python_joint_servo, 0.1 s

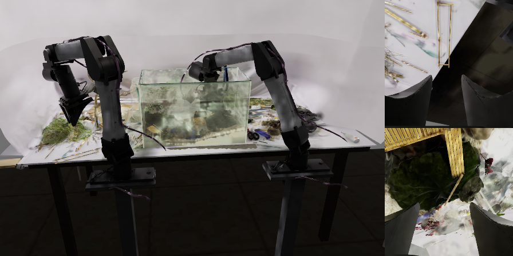R joints 42 119 102 -64 17 -41, 354 -89 101, 32 -11 -94, 94 -12 33, 72. L joints 47 91 81 -87 10 106, 171 498 148, 5 -21 -98, -85 -52 7, 42. Camera -911 157 578, 91 -9 -40, -10 -100 0
right.servo_j([0.737, 2.073, 1.783, -1.113, 0.303, -0.720])
right.gripper.move(0.072)
left.servo_j([0.818, 1.581, 1.409, -1.522, 0.182, 1.849])
left.gripper.move(0.042)

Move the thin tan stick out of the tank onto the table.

right.servo_j([0.724, 2.062, 1.785, -1.111, 0.300, -0.747])
right.gripper.move(0.073)
